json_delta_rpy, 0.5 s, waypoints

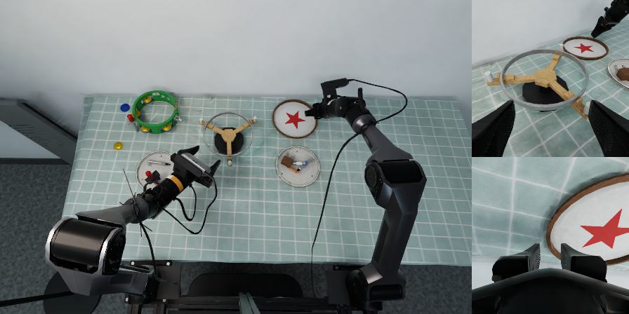R 570 -235 38, 49 13 -86, -25 97 0, 26. L 345 146 117, 76 -54 -37, -58 -81 0, 75. Camera 36 50 851, 39 1 -92, 2 -100 0

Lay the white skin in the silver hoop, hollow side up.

{"right": {"position": {"x": 0.0, "y": 2.0, "z": -16.0}, "rotation": {"roll": -0.2, "pitch": 0.3, "yaw": -1.0}, "grip": 0.27}, "left": {"position": {"x": -0.9, "y": -0.2, "z": 0.5}, "rotation": {"roll": -0.1, "pitch": 0.2, "yaw": 0.2}, "grip": 0.75}}
